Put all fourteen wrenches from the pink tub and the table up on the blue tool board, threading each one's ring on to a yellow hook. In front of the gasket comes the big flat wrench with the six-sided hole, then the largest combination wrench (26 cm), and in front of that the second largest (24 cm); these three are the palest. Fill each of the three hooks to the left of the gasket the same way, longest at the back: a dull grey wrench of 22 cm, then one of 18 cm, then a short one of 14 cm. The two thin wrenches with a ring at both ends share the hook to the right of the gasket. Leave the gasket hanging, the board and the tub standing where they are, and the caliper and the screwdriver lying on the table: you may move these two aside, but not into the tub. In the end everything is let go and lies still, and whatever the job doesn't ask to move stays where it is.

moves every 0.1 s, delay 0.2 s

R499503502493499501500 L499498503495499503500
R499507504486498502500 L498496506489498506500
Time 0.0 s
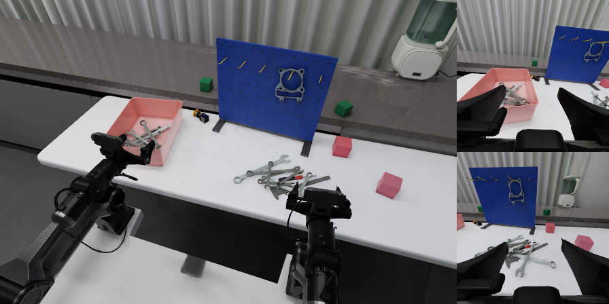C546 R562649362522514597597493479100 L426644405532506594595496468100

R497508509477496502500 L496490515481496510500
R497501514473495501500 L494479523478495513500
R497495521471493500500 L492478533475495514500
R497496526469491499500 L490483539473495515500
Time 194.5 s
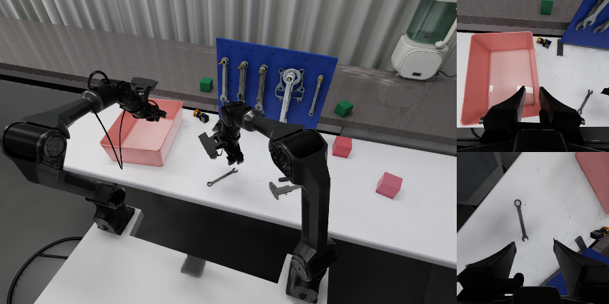C546 R494670409490598520445478580070 L433644433518581556596499471026

R499509478489498497500
R500507478490499498500
R500507478490499498500
R500507478490499498500
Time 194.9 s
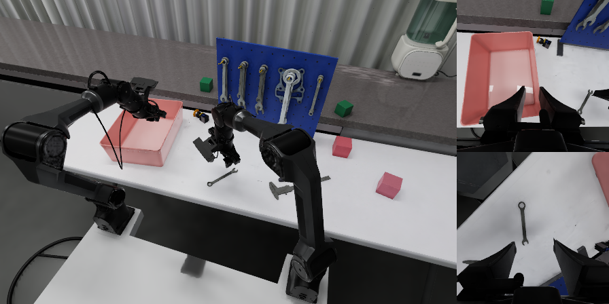C546 R493672409493598517440482578070 L433644433518581556596499471026

R500506481491499498500
R500506485493499499500
R500504490495500499500
R500502495
R501502497
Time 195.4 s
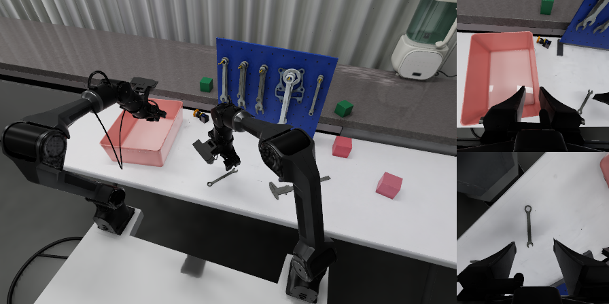C546 R493673405494599511440488579070 L433644433518581556596499471026

hold
hold
hold
R501512500498500499477
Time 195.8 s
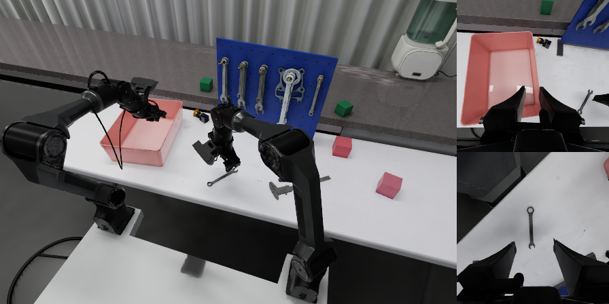C546 R493673404495599509439489579070 L433644433518581556596499471026

R501525501495500498477
R500537503494500497476
R498542505495500497487
R498535507498500499493
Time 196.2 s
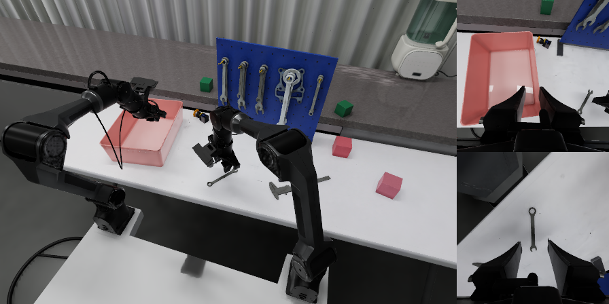C546 R493680403498600504439496579041 L433644433518581556596499471026

R499527507500500500500
R500519504500500500500
R503516500
R504510499
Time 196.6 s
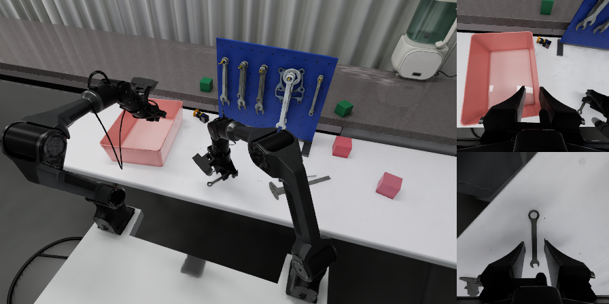C546 R492691404499600501439499579035 L433644433518581556596499471026

R503505500
R503502501
R503502501
R503502500
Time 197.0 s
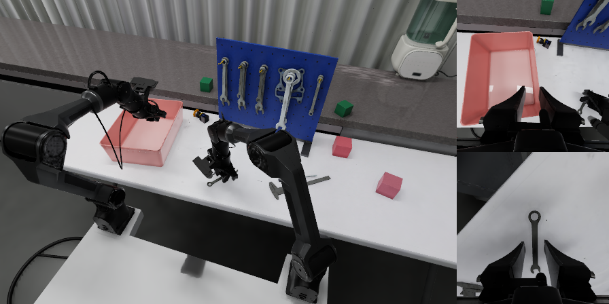C546 R493693404500600501439499579035 L433644433518581556596499471026

R503502501
R503502500
R503502500
R503502500
R503502500
R503502500
R502502500
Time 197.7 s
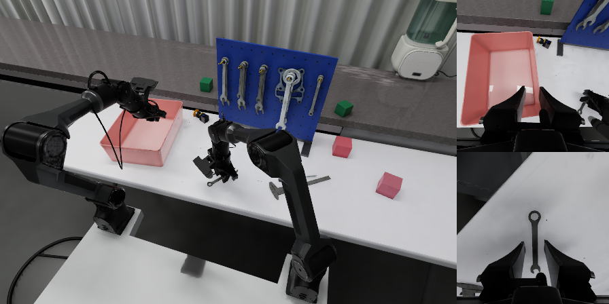C546 R493693404499600501439499579035 L433644433518581556596499471026

R502502500
R502502500
R502501500
R502501500
R502501500
R502501500
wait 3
R500501500499499499466
R500501500499499499466
R500500500500500500480
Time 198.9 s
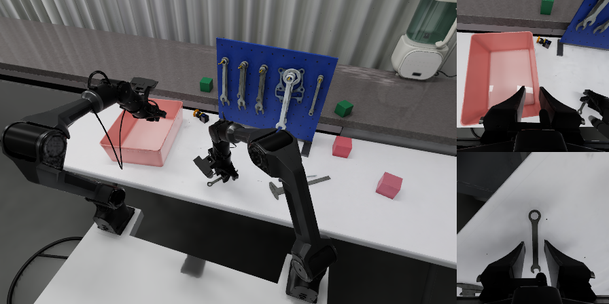C546 R494693403500600500439500580020 L433644433518581556596499471026

R500500500500500500490
R500500500500500500491
R500500500500500500491
hold
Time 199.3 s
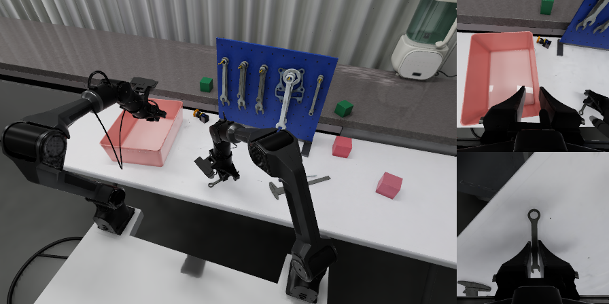C546 R494693403500600499439501579011 L433644433518581556596499471026

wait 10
R496494503503505506491
R493488506505510511491
R492481509507514515491
R490475511507516518491
R487463515510521523491
R484452520514525527491
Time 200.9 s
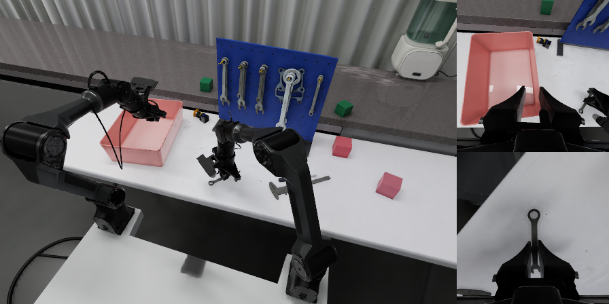C546 R495692404490599504448492585011 L433644433518581556596499471026

R480438530519532533491
R478429536523537537491
R478422542524540539491
R479418546525542540491
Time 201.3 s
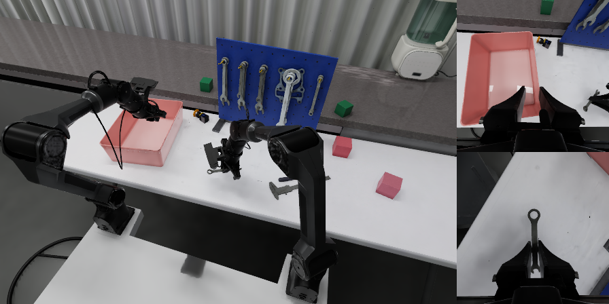C546 R494681409468592523480470593011 L433644433518581556596499471026

R480414551526543541491
R481411554526545541491
R483410556526546541491
R484409555525546541491
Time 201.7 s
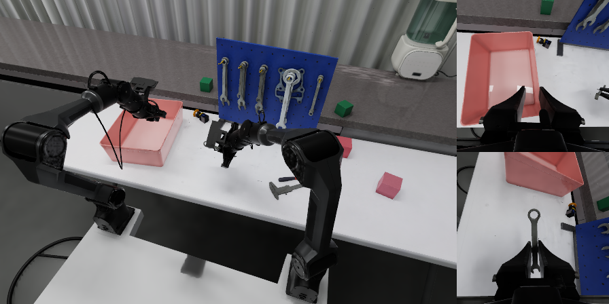C546 R490664422457569558535453581011 L433644433518581556596499471026

R489410556524546541491
R493411556523547541491
R498417554522546541491
R501422549521545540491
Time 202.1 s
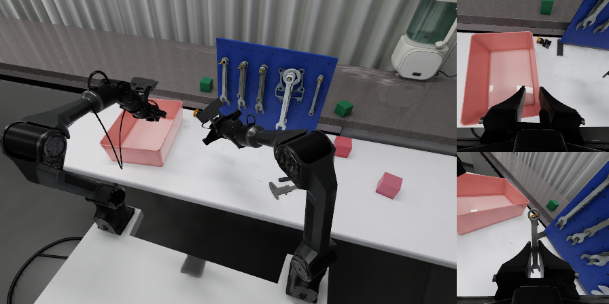C546 R486647438473541587582462543011 L433644433518581556596499471026

R500432541518535535491
R497439534515526529491
R501445528514515519491
R507447525513509511491
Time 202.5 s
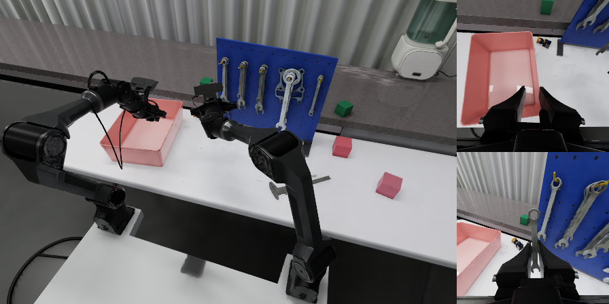C546 R486638454503526597600491500011 L433644433518581556596499471026

R506449514512504505491
R505449507511502503491
R500449500511500503491
R497449498511500503491
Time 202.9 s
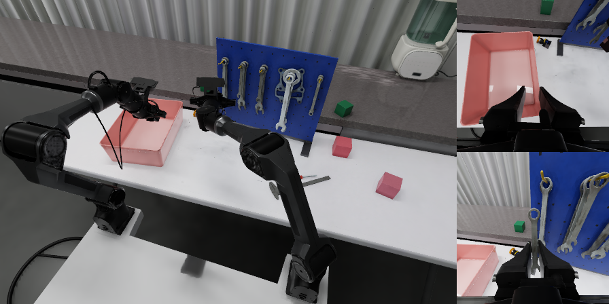C546 R488638461509525596600497491011 L433644433518581556596499471026

R496449498512500503491
R496449497512499503491
R496456497510499503491
R497467497507499502491
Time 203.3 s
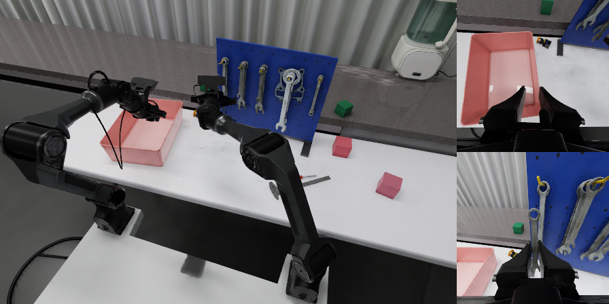C546 R488634462510521597600498490011 L433644433518581556596499471026

R498480497504500502491
R497493498
R497500499
R498502500
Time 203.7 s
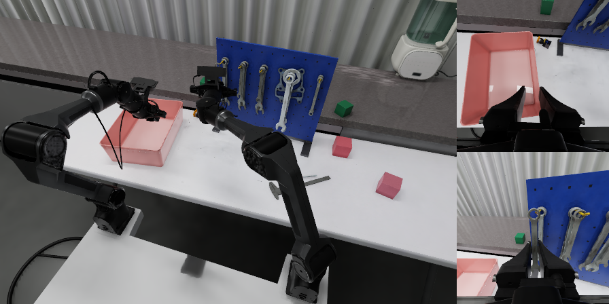C546 R488625461509515598600501490011 L433644433518581556596499471026

R500502500
R500503501
R500503501
R500502500
R500502500
R500502500
R500502500
R500502500
R501503505
R502504509501501500491
R501503508
R501502505
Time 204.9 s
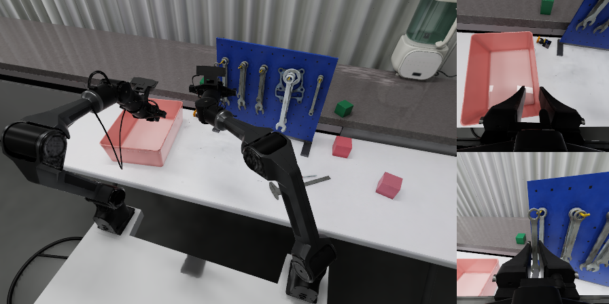C546 R487625462509515598600501491011 L433644433518581556596499471026

R503500503
R503498503
R503498503
R503498502
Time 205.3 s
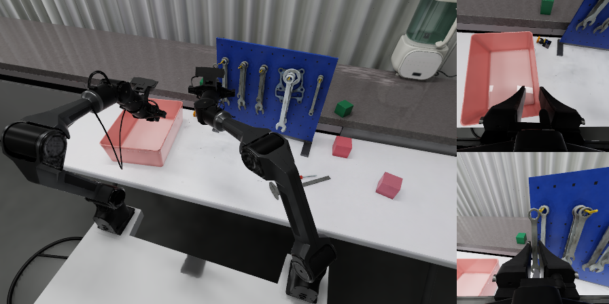C546 R486626462509515598600501491011 L433644433518581556596499471026

R503499502
R502499501
hold
hold
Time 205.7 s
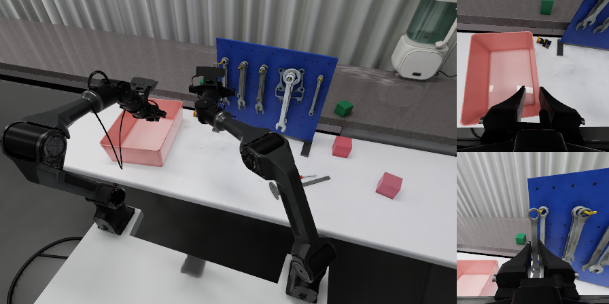C546 R487626463510514598599501490011 L433644433518581556596499471026

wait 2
R501500501
R503501502
R504500505500501501491
R503500507
R502501508501501501491
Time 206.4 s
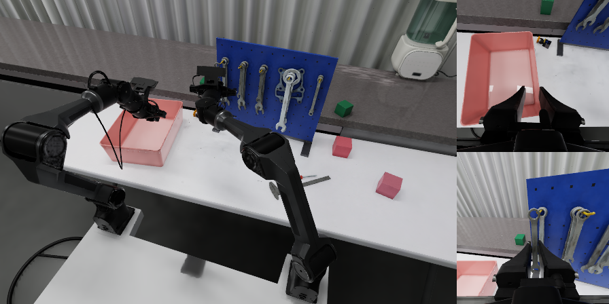C546 R488625464510514599599501490011 L433644433518581556596499471026

R502502508
R502504508500501501491
R502504508
R502504508501501500491
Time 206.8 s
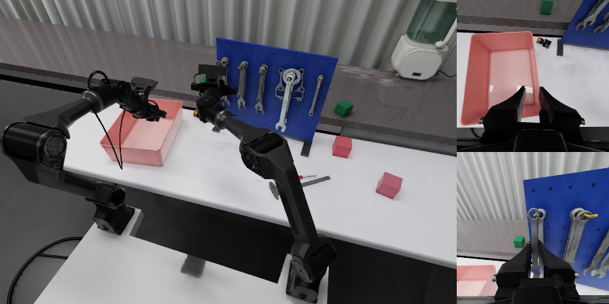C546 R489625466512512599599503488011 L433644433518581556596499471026

R502503507
R505504511501501498491
R508504515501502497491
R507502512501502497491
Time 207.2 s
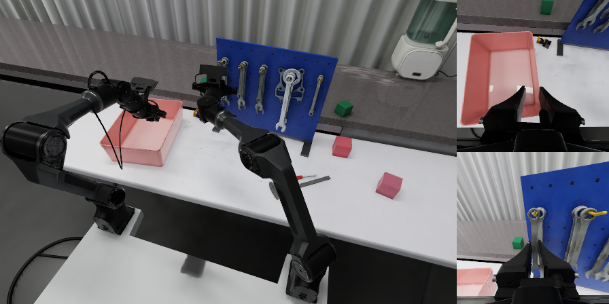C546 R490627469513512598599503487011 L433644433518581556596499471026

R504501506
hold
hold
hold
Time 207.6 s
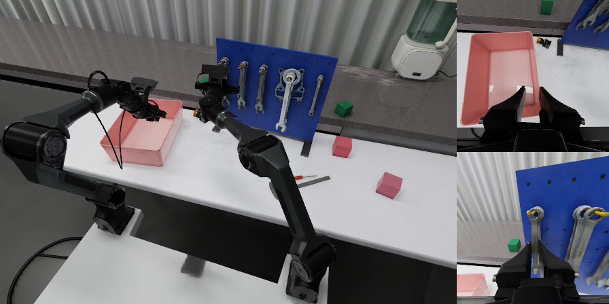C546 R492628472515510598599501485011 L433644433518581556596499471026

R499499499500499500516
R499500499500499500516
R499500500500500500512
hold
hold
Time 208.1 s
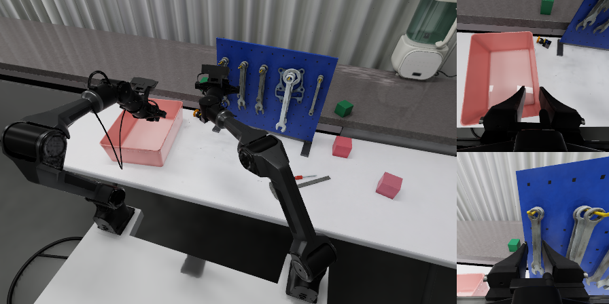C546 R492628472515510598599501485025 L433644433518581556596499471026

hold
R495499485
R491498471501502500500
R485498453
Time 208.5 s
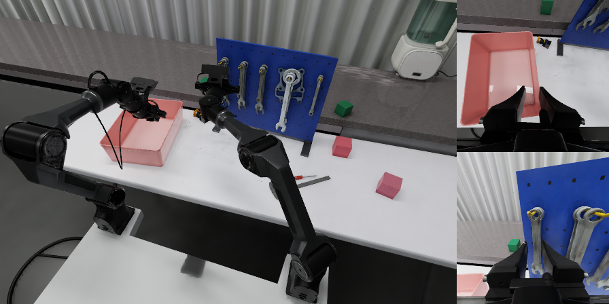C546 R492628472515510598599500485025 L433644433518581556596499471026

R477498440
R475500443501500501500
R477502451500499501500
R487503471
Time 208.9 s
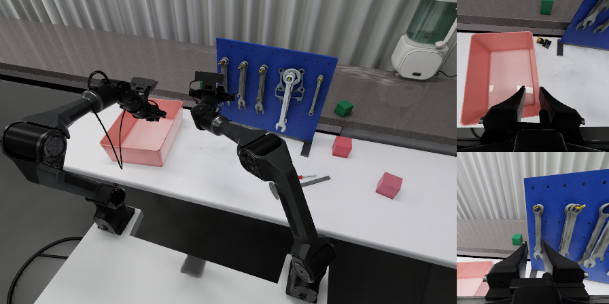C546 R485627455515510598599500485025 L433644433518581556596499471026

R498503487
R505504496501503499500
R506505499501503498500
R506505499500503498500
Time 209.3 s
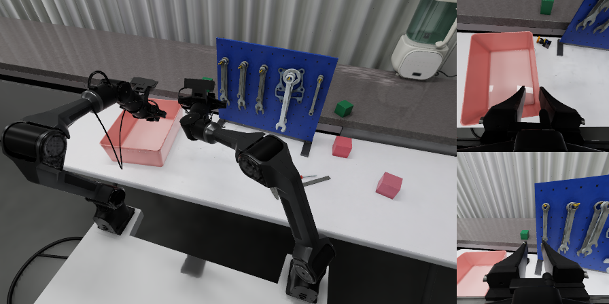C546 R480627448512511599599502488025 L433644433518581556596499471026

R506504499500503498500
R504504499
R502503499
R501503500
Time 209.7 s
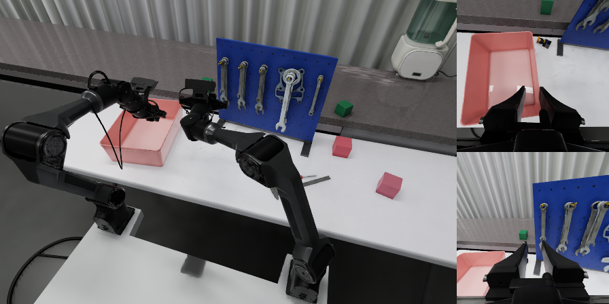C546 R482627448514510598599501486025 L433644433518581556596499471026

R499503500
R499503500
R499502500
R499502500
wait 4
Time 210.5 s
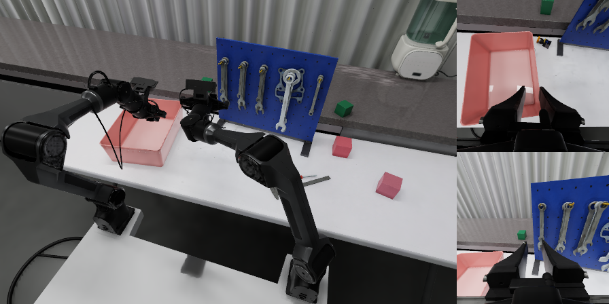C546 R482627448515510598599501485025 L433644433518581556596499471026

hold
hold
hold
hold
